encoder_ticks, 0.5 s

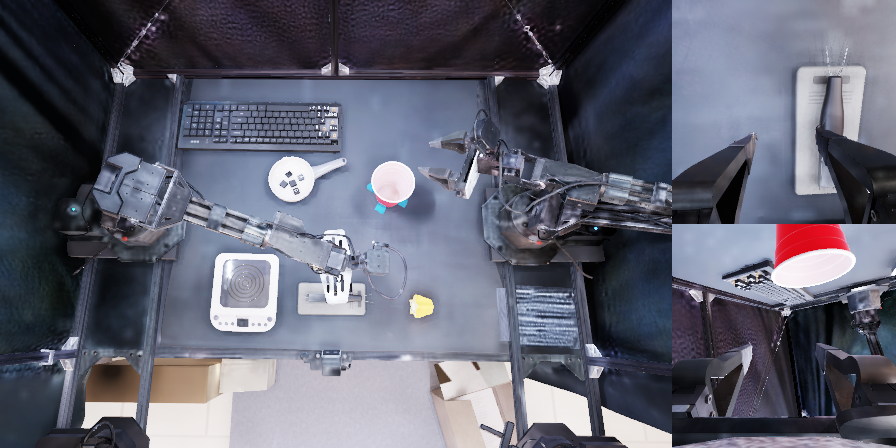R joints -22 -52 71 -1 3 10, 101 -205 201, 34 86 -39, -90 41 14, 61. L joints -15 27 -6 2 57 -20, -131 -25 76, -2 -21 -98, -100 -5 3, 47. Camera -254 -15 1004, 25 1 -97, 1 -100 -1
1803,1460,2853,2042,2085,2156,61,1880,2354,1977,2073,2694,1817,47

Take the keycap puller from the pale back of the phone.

1803,1460,2853,2042,2085,2156,61,1826,2477,1772,2047,2925,1818,46
